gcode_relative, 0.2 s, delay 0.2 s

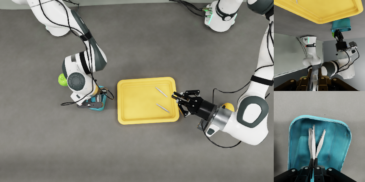R 480 -227 43, -20 -1 -98, 2 -100 0, 6. L 571 170 256, -53 -83 -19, 84 -54 0, 16. Camera 838 36 1053, -34 -4 -94, 0 100 -4

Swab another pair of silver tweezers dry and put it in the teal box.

T1 G91 G1 X0.2 Y-0.2 Z0.2 A0.0 B0.0 C0.0 S2.1
T2 G91 G1 X0.0 Y0.0 Z0.0 A0.0 B0.0 C0.0 S0.0
